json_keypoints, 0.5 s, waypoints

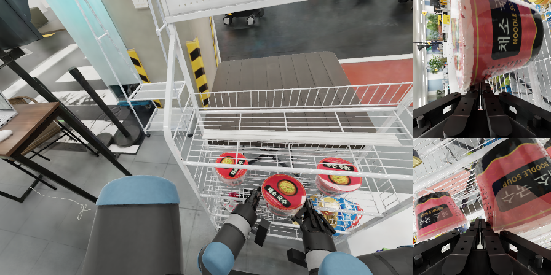R 418 -145 769, 96 -1 -30, 13 91 40, 2. L 453 7 754, 85 -38 -38, -36 12 -93, 1. Camera 183 32 1400, 60 26 -75, 18 -97 -19
{"right": {"points": [303.2, -144.1, 804.1, 416.4, -154.8, 764.2, 419.3, -135.1, 773.0]}, "left": {"points": [351.2, 52.2, 799.1, 448.8, 7.9, 744.3, 456.4, 5.4, 763.7]}}

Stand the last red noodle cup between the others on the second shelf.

{"right": {"points": [345.9, -149.2, 804.5, 459.5, -156.2, 764.8, 461.7, -136.6, 773.6]}, "left": {"points": [389.9, 46.1, 800.6, 488.8, 3.5, 746.7, 496.2, 1.5, 765.7]}}
